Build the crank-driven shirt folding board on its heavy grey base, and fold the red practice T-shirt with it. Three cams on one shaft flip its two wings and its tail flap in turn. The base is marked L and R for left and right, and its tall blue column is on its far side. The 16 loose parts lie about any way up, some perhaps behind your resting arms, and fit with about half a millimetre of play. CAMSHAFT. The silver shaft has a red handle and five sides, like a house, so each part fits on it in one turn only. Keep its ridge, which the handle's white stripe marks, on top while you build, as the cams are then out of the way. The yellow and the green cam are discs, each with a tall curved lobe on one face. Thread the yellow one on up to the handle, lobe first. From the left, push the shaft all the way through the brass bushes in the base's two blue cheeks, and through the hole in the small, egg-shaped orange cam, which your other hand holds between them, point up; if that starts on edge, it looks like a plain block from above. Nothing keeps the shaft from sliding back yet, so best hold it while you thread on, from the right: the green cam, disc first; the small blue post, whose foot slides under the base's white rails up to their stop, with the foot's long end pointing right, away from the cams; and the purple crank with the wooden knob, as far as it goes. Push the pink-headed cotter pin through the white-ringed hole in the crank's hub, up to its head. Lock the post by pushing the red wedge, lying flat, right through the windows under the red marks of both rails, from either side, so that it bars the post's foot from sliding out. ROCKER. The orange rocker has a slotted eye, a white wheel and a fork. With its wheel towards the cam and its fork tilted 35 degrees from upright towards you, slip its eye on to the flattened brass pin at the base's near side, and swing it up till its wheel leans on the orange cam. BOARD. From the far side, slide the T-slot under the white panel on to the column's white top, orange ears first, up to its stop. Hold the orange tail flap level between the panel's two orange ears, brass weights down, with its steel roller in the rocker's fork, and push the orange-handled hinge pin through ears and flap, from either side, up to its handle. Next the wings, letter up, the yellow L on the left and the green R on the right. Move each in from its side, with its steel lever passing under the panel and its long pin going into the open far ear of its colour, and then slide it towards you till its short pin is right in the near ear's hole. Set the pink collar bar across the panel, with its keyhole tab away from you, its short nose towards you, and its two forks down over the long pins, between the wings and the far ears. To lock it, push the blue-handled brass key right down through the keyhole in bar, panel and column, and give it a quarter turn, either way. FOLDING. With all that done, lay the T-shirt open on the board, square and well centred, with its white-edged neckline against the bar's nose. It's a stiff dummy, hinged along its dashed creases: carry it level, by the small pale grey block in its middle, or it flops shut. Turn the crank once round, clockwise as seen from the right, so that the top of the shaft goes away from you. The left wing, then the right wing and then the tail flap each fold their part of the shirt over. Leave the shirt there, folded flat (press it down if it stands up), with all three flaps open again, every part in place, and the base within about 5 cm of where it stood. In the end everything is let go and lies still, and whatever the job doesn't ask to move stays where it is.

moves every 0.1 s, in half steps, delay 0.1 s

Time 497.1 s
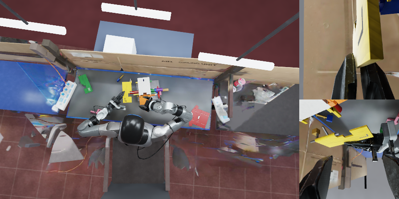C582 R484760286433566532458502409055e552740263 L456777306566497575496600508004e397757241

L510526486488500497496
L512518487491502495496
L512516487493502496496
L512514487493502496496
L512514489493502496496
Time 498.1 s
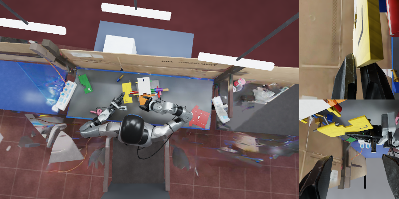C582 R484760286433566532459502409055e552740263 L455783306562500578499600500004e398762239

L512500487
L512500487
L512500487498506499496
L512500487
L512500487
L512500489
L512500489
L512498489
L512498489
L512498489
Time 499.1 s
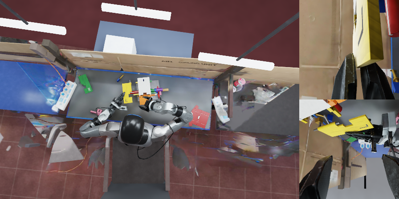C582 R484760286433566533458502409055e552739262 L455783306562500578499600500004e398762239

L509500490
L509500490
L509500490
L509500490
L509500490
L509500490
L509500490
L509500490
L508500494
L506500495
L503500497
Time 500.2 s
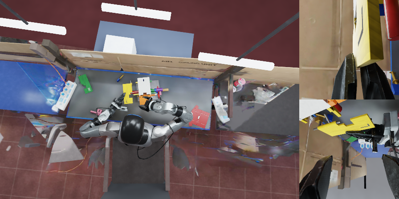C582 R484760286433566533458502409055e552739262 L456783305563501577499600500004e398762239

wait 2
L501500498501500504496
L501500496501500511496
L504500499501500511496
L508498502503500505496
L512498503
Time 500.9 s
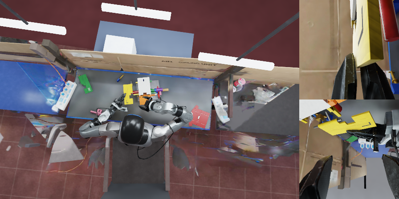C582 R484760286433566533458502409055e552739262 L457783304564503577495600500004e397761239

L512500501
L512500501
L513500499
L513500499
L513500499
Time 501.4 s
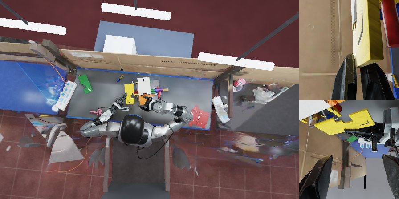C582 R484760286433566533458502409055e552739262 L460783305564503577495600501004e398764240

L510500501
L508500500
L506500500
L508498500
L508498500
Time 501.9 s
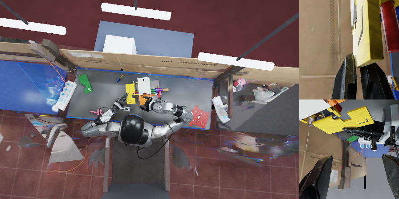C582 R484760286433566533458502409055e552739262 L461783305564503577495600500004e399766240

L508498500
L510500501
L512500501e510522493
L512500501e510524493
L510500501
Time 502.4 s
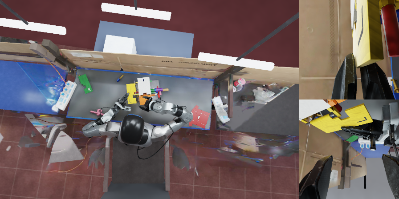C582 R484760286433566533458502409055e552739262 L463783305564502577496600500004e400769240

L508502502
L506500502
L506502500
L508500500
L508500500
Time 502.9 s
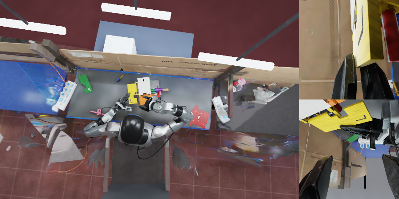C582 R484760286433566533458502409055e552739262 L465783305564503577495600501004e401771239

L508498500
L508498500
L510498501
L510498501
L509498498
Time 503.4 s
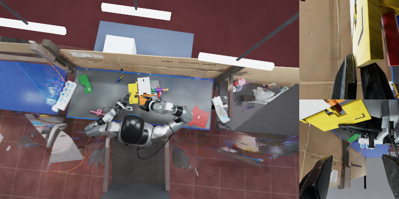C582 R484760286433566533458502409055e552739262 L466784306564503577495600501004e402772240

L504498499
L504498499
L504498499
L502498499
hold
L502496499
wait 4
L502498501
hold
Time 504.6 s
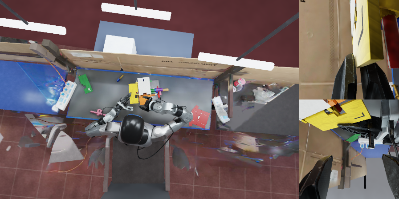C582 R484760286433566533458502409055e552739262 L466784305564503577494600500004e402773240

L502498499
L503498497
L502498494
L502498492
L503498490
L503500488
L503500490
L504498493
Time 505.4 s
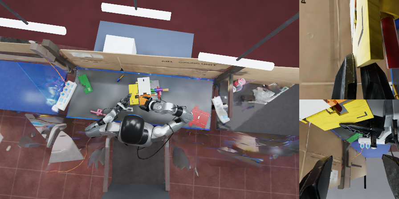C582 R484760286433566533458502409055e552739262 L467784304564503577494600500004e402773239

L504498495
L507500491
L507500490498502499496e505508489
L509500490498504499496
L509500492498506499496
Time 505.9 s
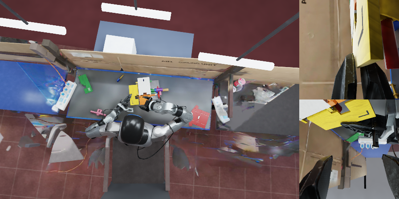C582 R484760286433566532458502409055e552739262 L467784303563504577495600500004e403773237

L509500492
L509500492
L506500495
L502500499500502500496
L499498502501500498496
hold
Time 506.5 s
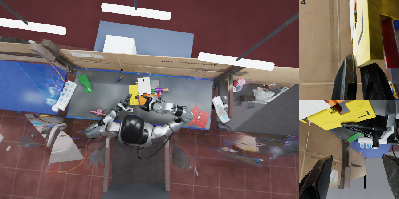C582 R484760286433566532458502409055e552739262 L467784303564504577494600500004e403773237

hold
hold
hold
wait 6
L500502500499500502517
L500504500499500502517
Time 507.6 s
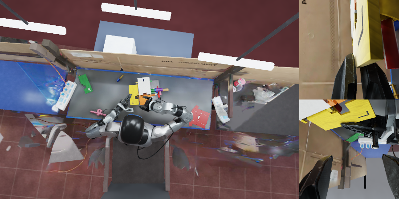C582 R484760286433566532458502409055e552739262 L467783303564503577495600501007e402773236

L488504490497498503513
L479506477
L469502464499500502500
L462498458
L459492482495490488540
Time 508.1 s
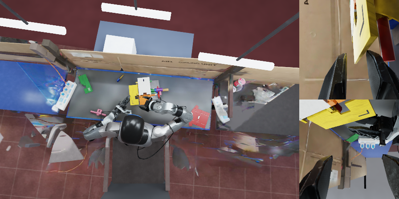C582 R484760286433566532458502409055e552739262 L461783297564503577495600500026e401768233

L462488510489480474540
L456488529487474467540
L449498531482472468529
L441504533480472467517
L436508534478472467506
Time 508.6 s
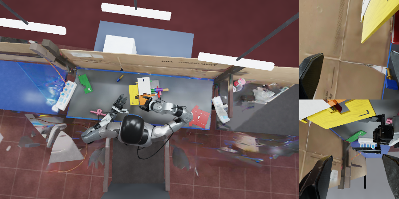C582 R484760286433566532458502409055e552739262 L453779302550495586518598495080e400765230

L432510534478472467500e507506483
L427510535481472465500e506508485
L425512537481474465500
L423516536480474467500
L417516536480472467500
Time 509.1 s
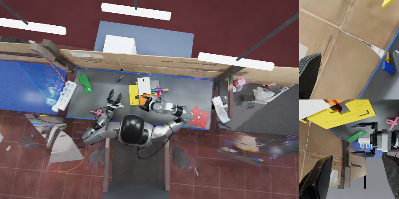C582 R484760286433566532458502409055e552739262 L438780309530495595545589490081e401766228

L415518536480472467500
L443516525485482479500
L441516525485482479500
L434518527484480475500
L442516521487484480500
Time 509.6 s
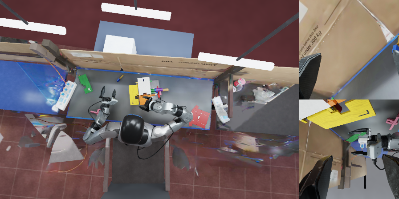C582 R484760286433566532458502409055e552739262 L424782316514500599565576491081e402768228

L440518522486484477500
L432518526484480475500
L442516521487482480500
L436520519485482479500
L427524523484478475500
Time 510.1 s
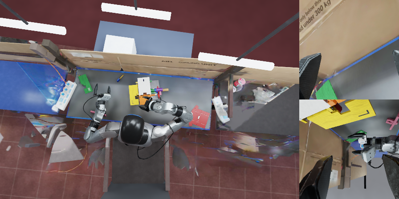C582 R484760286433566532458502409055e552739262 L413785320502506600578563494081e402770230

L439518518487482480500
L437520517486480477500
L428524519484478475500
L441518516487482480500
L438522513487482480500
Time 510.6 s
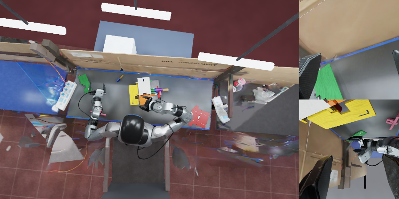C582 R484760286433566532458502409055e552739262 L400788325489515598589546503081e402772234

L431524516484480475500
L418526518484474468500
L416530515483472466500
L422532511483472466500
L427530508483474466500
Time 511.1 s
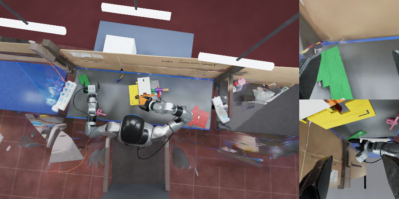C582 R484760286433566532458502409055e552739262 L386794329477528593595526515081e402774239

L448520502486482477500
L454520499487484480500
L461516499491484481500
L460514501492484479500
L470510497494488486500
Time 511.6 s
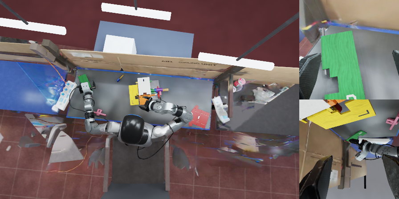C582 R484760286433566532458502409055e552739262 L378800330471541587596511527081e402774245

L474508497493490488500
L478504498495492488500
L480506498495492488500
L480502498496494491500
L482500499498494493500
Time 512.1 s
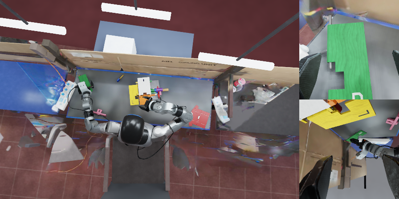C582 R484760286433566532458502409055e552739262 L374803329469547583594504533081e403774247

L484500499498494493500
L485498500498494493500
L486498498498494493500
L486496498497496495500
L487492501
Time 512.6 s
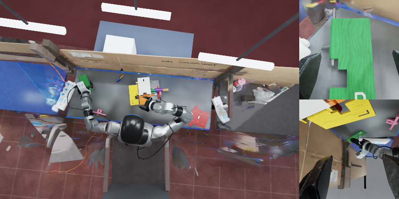C582 R484760286433566532458502409055e552739262 L373805329468551580593500537081e403774249

L491490502
L494490500
L493490502
L495488503
L493488502
L494490500
L494490500
L493488502
L493488502
L494490500
L494490500
L493490502
L494490500
L494490500
L495488503
L495488503
L495490503
L495488503
L495488503
L495488503
L495488503
L495488503
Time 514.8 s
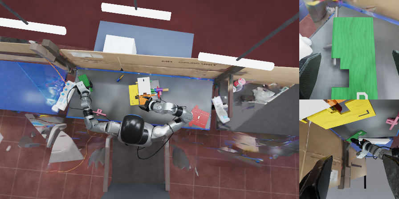C582 R484760286433566532458502409055e552739262 L372804329468551580593500537081e403773249

L496492501
L496496499
hold
hold
hold
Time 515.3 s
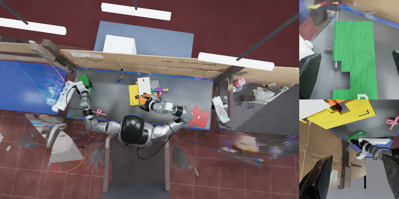C582 R484760286433566532458502409055e552739262 L372803329468551580593499537081e403773250

L492510512
L486518525499498502500
L484520527
L486522519
L490524514
L494520515
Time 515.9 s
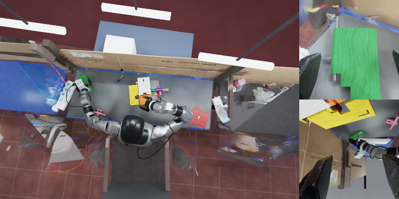C582 R484760286433566532458502409055e552739262 L369806334468550580592499538081e404773256

L496518507
L498514508
L500512508
L499512510
L500512508
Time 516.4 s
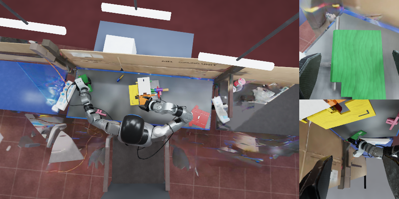C582 R484760286433566532458502409055e552739262 L368808336467550580592499538081e405773260

L500512508
L501510511
L502510507499502502460
L503508503499502502460
L506506502499502502460
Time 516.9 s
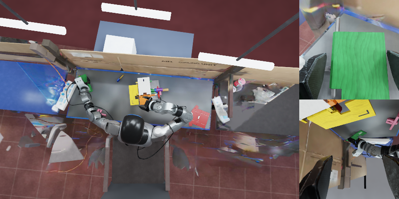C582 R484760286433566532458502409055e552739262 L367809338467550580592499539063e406773262

L506506502498502501460
L506506502498502501460
L506506502498502501460
L506506502
L506506502
L506506502
L506504502
L506506502
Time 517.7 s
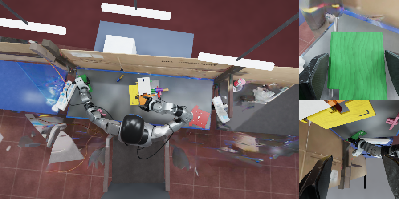C582 R484760286433566532458502409055e552739262 L367809338467550580592499538063e406773262

L506504502
L504504501
L504504501
L504504501
L504504501
L504504501
L504504499
L504504499
L504504501
L504504501
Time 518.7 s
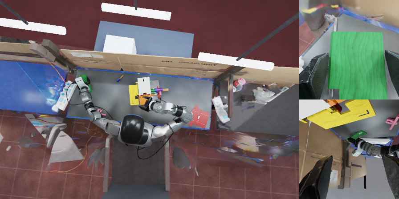C582 R484760286433566532458502409055e552739262 L368809338467550580592500538063e406773262

L502504499
L502504499
L502504499
L502504499
L502504499
L502504499
L502504499
L502504499
L502504499
L502504499
L500480500
L500454500
L520436502507500491490
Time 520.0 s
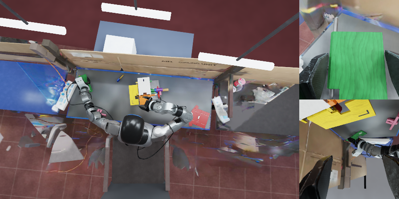C582 R484760286433566532458502409055e552739262 L368807337468553579593500538063e405773261

L537418509517498486490
L551414511520498481490
R500486508497504510468 L555414512523498479490
R500474515497508518468 L559416511523498478490
R502466521497512524481 L560420509523498479490
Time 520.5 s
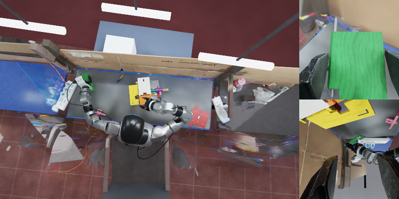C582 R484759287430564532457499410027e553740261 L378795337473549583591485539063e404773257

R499470527497512524500 L563424506521498479490
R498476529497514526500 L565430504521498479490
R496480528497512526500 L563432504521500479490
R491482531497512526500 L565432504521500479490
R488484534497512526500 L570436503521498479490
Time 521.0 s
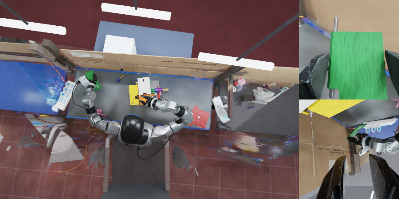C582 R484755292423553536451486414025e554745260 L393784338479543588587467537063e407777256

R488488534495514524500 L570440503519498478490
R485494537495514524500 L570440503521498479490e518514516
R480496540495514524500 L570444502519498478490e520514516
R480500540495514524500 L574448503519500478490
R477500543495514524500 L580450504519502476490
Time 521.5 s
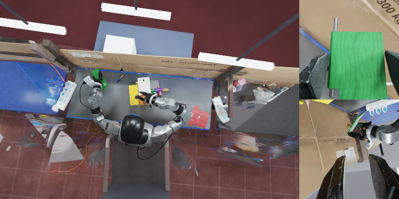C582 R479754299418540541447472420025e551752263 L408775338483536592579450534063e413782260

R475502545495514524500 L576450503519500476490
R473504544496514522500 L574454503517500478490
R470506546496514522500 L575454501517500478490
R466504544496512522500 L575456501517500478490
R469504543496512520500 L568460501517500478490
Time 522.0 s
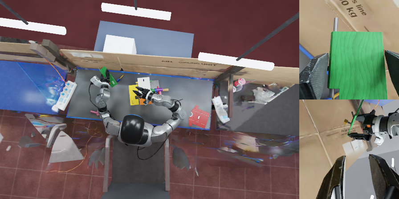C582 R472756308416527546446458426025e546760267 L425766339489528595569433528063e421786265

R479502531498510514500 L546470501513498485490
R482502528499508512500 L537472502512498489490
R479500523499506512500 L535474502509498490490
R479498521499506512500 L535474502510500488490
R483498516499504510500 L531478501509500490490
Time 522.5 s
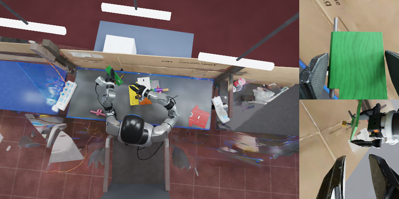C582 R467757315416520551446451432025e540765269 L433762339489522597561424524063e429788269

R485496515500504506500 L527480501509502492490
R487496511500502506500 L522482502508502494490
R490494507 L520484502507502496490
R490490505503502505500 L520484502506502495490
R489492503 L520482502506502495490
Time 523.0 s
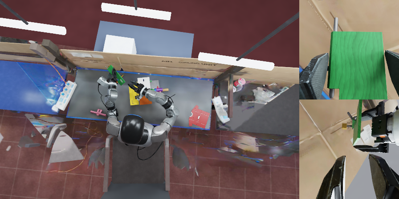C582 R465758318417518553446447434025e537767270 L436760339490520598557421522063e432788270

R489490503503500505500 L520482502506502495490
R491492504503500505500 L518486501506502495490
R491488502 L516488503505502497490
R492488498 L512488501
R495490496 L512488501
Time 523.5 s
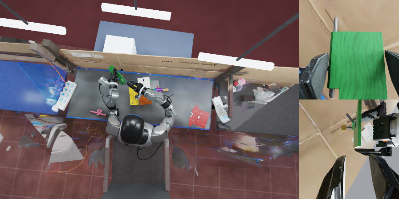C582 R464759319417517554447446435025e536767271 L437759339489519598556420521063e434788270

R495488494 L510490501
R495488494 L510490501
R495488494 L510490501
R495488494 L510490501
R495488494 L510490501
R495490494 L510490501
R497492495 L508494502
R497494497 L506496502
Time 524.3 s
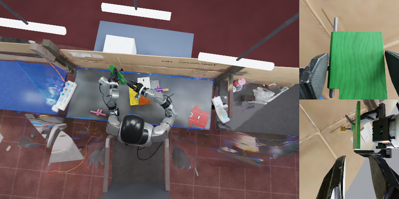C582 R464758319417516554447446434025e536767271 L438758339490517598556419520063e434788271

R499496498
R498496499
R498496499
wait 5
R485500510
R474502518
R473506521
R481510522
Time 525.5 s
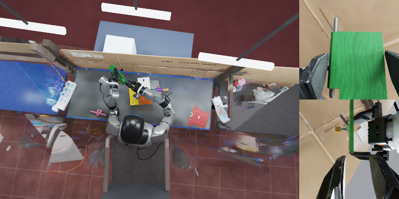C582 R459757320416514553448446433025e533767273 L439758339491517598556419519063e434788271

R483510516
R483508514
R491508510
R491506510
R491506510
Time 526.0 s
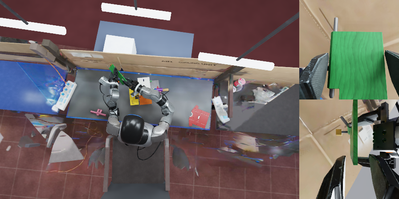C582 R456758323417515553448446434025e530766275 L439758339491517598556419519063e434788271

R489504509
R491506510
R491506508
R494504505501502498475
R497502503501500498475
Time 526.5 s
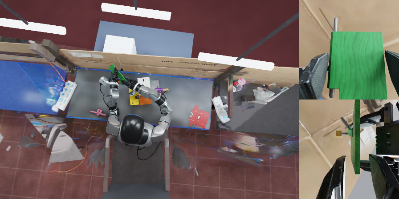C582 R454758324417515553448446434011e528766276 L439758339491517598556419519063e434788271

R499502502501500498489
hold
hold
hold
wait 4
L500500500500500500517
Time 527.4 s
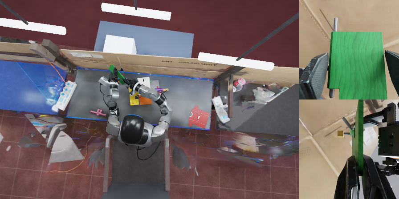C582 R454759325417515554447447434004e528766276 L438757339490517598555419520063e434788271

L500498500500500500517
L501496484500500500515
L502494465
L504490443
L503490430
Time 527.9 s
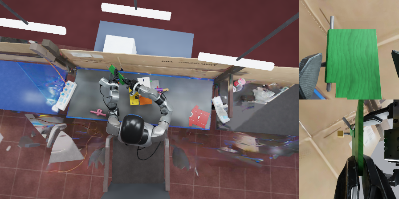C582 R454759324417516553447447433004e528766276 L439756334491517598556419519078e434789269

L509504453510508509500
L514520479517516520500
R528486496495506509497 L513528498521518523500
R557478491491508518497 L510518503523516521500
R567470484486508525497 L508514502520514518500e478508448
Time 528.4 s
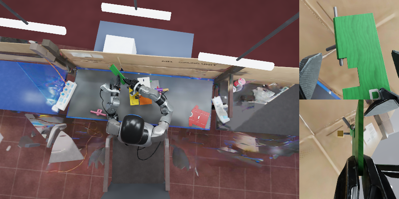C582 R459758325419515556446444437004e530767274 L442759329501505600566425503078e431793258

R569478478487506523497 L500518500519510520500e476506445
R572486475486506521497 L493518494520506518500
R578494475486506519497 L488518490522504519500
R548492478492502514497 L490508493517500513500
R548496476492502514497 L485508494516500515500
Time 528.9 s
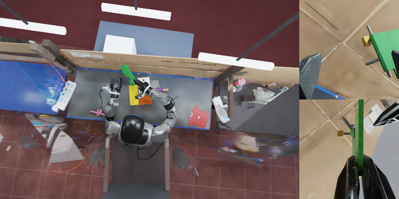C582 R475756321422509561451432446004e541770265 L443763328509492599575435488078e428795247

R557500475489502516497 L484510491518500518500
R575506472485504516497 L481516488519500522500
R546500478490500514497 L486508492514500517500e485494471
R546500478492500514497 L484506489514500517460e482492474
R557506475489502516497 L485508487515502519460
